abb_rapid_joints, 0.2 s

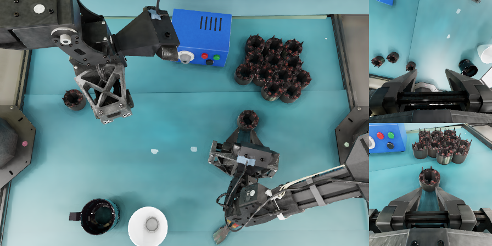R joints 23 36 20 132 -88 -27, 34 -146 20, 89 -21 -40, -23 -97 0, 29. L joints 10 -3 7 0 85 -10, 59 129 220, 1 -1 -100, -94 -34 0, 63. Camera -129 3 677, 28 0 -96, 0 -100 0
T_ROB_R: MoveAbsJ [22.6,35.8,19.9,132.2,-88.1,-27.4], vmax, fine, tool0;
T_ROB_R: g_MoveTo 29.1;
T_ROB_L: MoveAbsJ [10.2,-2.8,7.4,0.0,84.9,-10.1], vmax, fine, tool0;
T_ROB_L: g_MoveTo 63.3;

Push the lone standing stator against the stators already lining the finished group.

T_ROB_R: MoveAbsJ [21.8,34.7,22.5,131.5,-86.8,-26.9], vmax, fine, tool0;
T_ROB_R: g_MoveTo 28.0;
T_ROB_L: g_MoveTo 64.2;
